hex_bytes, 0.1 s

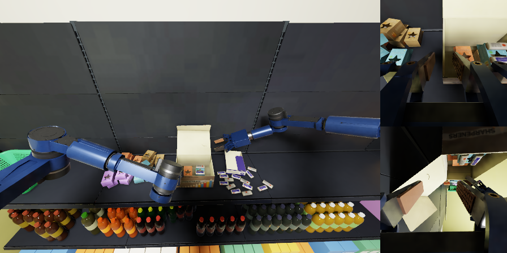R 147 490 574, -87 48 14, -14 4 -99, 60. L -82 572 460, 1 64 76, 100 0 -1, 33. Base. Camera 668, 0 53 85, 100 0 0

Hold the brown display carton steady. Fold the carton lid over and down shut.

7E67AF82680676FA4630580080080080080080093D800800800
